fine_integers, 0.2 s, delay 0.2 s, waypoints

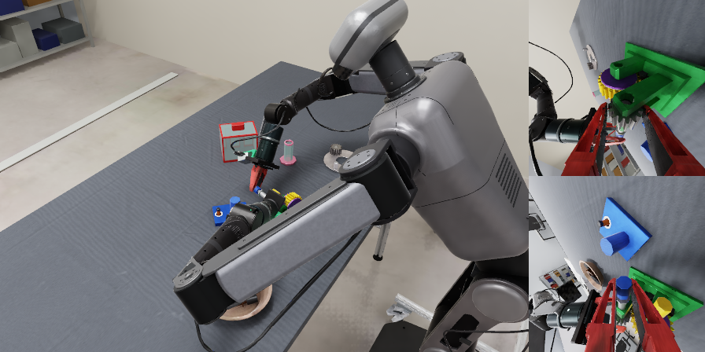R 404 14 94, -7 67 -74, -21 -74 -64, 19. L 305 53 93, 12 -83 -55, 16 56 -81, 42. Camera -140 808 906, 42 -66 -63, -84 -54 0
40365,1431,9434,-24064,2269,1799,1899,30546,5320,9251,1321,26123,-13842,4201

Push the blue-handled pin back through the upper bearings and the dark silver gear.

40091,1507,9385,-23969,2398,1995,0,30621,5357,9248,1349,26222,-13709,0
